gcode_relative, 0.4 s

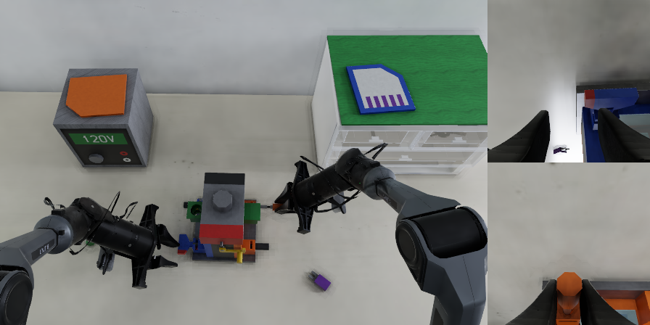R 374 -80 40, 1 57 -82, -100 3 1, 15. L 250 158 64, 0 -57 -82, 100 -2 1, 36. Camera 4 4 865, 51 0 -86, 1 -100 0

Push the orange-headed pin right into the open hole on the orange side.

T1 G91 G1 X-0.6 Y10.5 Z-0.2 A0.0 B0.0 C0.0 S0.0
T2 G91 G1 X0.0 Y0.0 Z0.0 A0.0 B0.0 C0.0 S36.0
